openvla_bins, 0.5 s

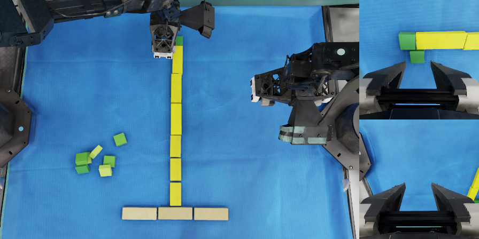R 215 -44 670, -1 23 97, -100 -1 -1, 47. L -43 -210 840, -4 24 97, -3 97 -24, 46. Camera 801, 2 -23 -97

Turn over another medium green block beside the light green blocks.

128 128 128 128 128 128 181 102 161 105 120 148 169 154
